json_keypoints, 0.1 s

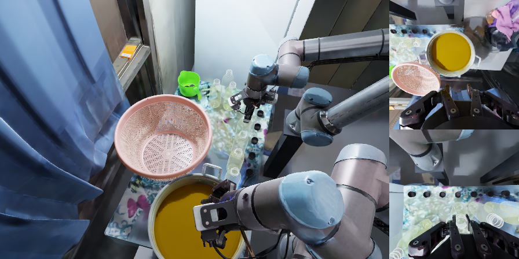R 285 -157 173, 0 0 -100, 6 100 0, 28. L 372 358 443, 51 -2 -86, 3 100 0, 52. Camera 356 505 1036, 13 -53 -84, -97 -24 0
{"right": {"points": [284.6, -157.4, 293.1, 283.2, -181.2, 173.1, 285.9, -133.6, 173.1]}, "left": {"points": [311.1, 360.8, 545.9, 373.4, 394.5, 442.5, 370.9, 322.5, 442.6]}}

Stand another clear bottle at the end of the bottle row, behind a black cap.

{"right": {"points": [284.0, -157.0, 293.2, 283.3, -169.9, 173.2, 284.8, -144.0, 173.2]}, "left": {"points": [310.9, 360.8, 546.0, 373.2, 394.5, 442.7, 370.7, 322.7, 442.7]}}
